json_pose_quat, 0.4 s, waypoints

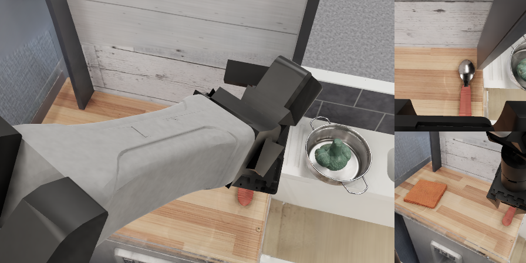R 293 -116 50, 53 2 -85, 2 -100 -2, 42. Camera -12 -128 603, 55 14 -82, 25 -97 0
{"arm": {"position": [0.293, -0.116, 0.050], "rotation": [0.010, -0.962, -0.006, -0.273], "gripper": 0.042}}

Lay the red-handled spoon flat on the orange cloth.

{"arm": {"position": [0.306, -0.134, 0.034], "rotation": [-0.005, -0.956, -0.003, -0.294], "gripper": 0.041}}
